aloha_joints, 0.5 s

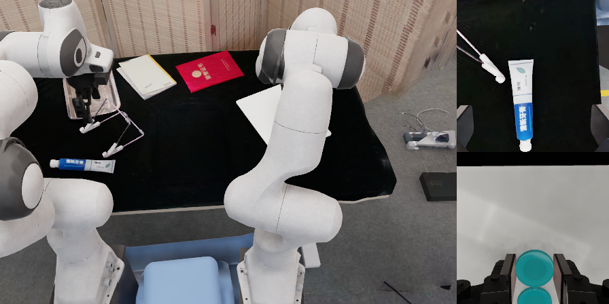R joints -15 33 7 -113 -9 145 15, 601 -340 35, -2 -2 -100, -88 -48 3, 27. L joints -1 -41 0 -155 0 113 45, 325 245 301, -2 -1 -100, -100 2 2, 85. Camera -498 -147 1190, 61 2 -79, 3 -100 0
[-0.014, -0.711, -0.004, -2.698, -0.007, 1.970, 0.792, 1.00, -0.257, 0.584, 0.119, -1.972, -0.160, 2.528, 0.260, 0.32]

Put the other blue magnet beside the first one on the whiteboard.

[-0.014, -0.711, -0.004, -2.698, -0.007, 1.970, 0.792, 1.00, -0.281, 0.604, 0.131, -1.975, -0.143, 2.570, 0.231, 0.00]
